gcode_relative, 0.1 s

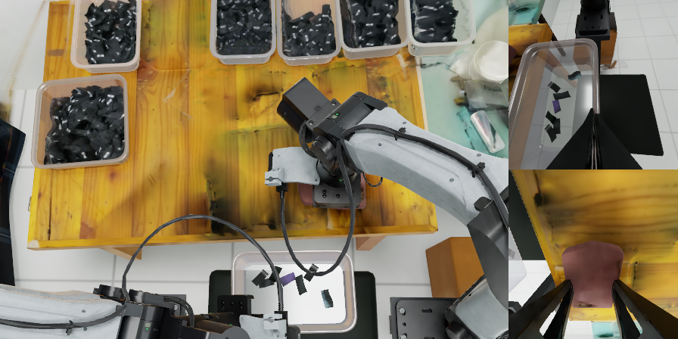R 210 -71 37, -2 1 -100, 100 -1 -2, 54. L -9 14 38, 8 -70 -71, -100 -4 -7, 2. Camera -1 2 849, 28 6 -96, 2 -100 -6

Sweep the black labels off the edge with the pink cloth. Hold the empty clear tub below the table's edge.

T1 G91 G1 X7.6 Y-12.7 Z-0.4 A-0.1 B0.1 C0.1 S30.4
T2 G91 G1 X2.9 Y2.7 Z11.6 A0.1 B0.1 C-0.2 S0.0
